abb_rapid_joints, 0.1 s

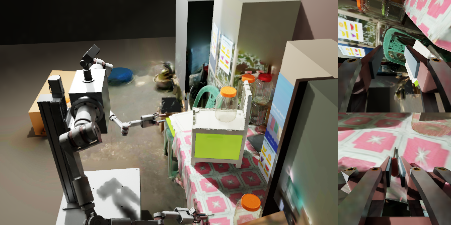R joints 113 -44 -133 -70 82 9 -31, 654 -439 20, 83 26 -49, 31 -95 1, 12. L joints -66 -76 141 -108 93 78 -18, 491 358 158, 89 43 -16, -5 -26 -97, 38. Torso joints 536. Base. Head -11 43. Camera 356 -1481 1467, 8 82 -56, 100 -9 0
T_ROB_R: MoveAbsJ [113.3,-44.4,-133.1,-69.8,82.1,9.0,-31.1], vmax, fine, tool0;
T_ROB_R: g_MoveTo 12.3;
T_ROB_L: MoveAbsJ [-65.9,-75.8,141.1,-107.7,92.7,78.0,-18.5], vmax, fine, tool0;
T_ROB_L: g_MoveTo 38.4;
Set_torso [536.1];
Set_base [0.0,0.0,0.0];
Set_head [-11.0,42.9];

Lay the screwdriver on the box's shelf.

T_ROB_R: MoveAbsJ [112.5,-45.0,-131.8,-69.8,81.4,9.2,-30.7], vmax, fine, tool0;
T_ROB_R: g_MoveTo 0.0;
T_ROB_L: g_MoveTo 37.1;
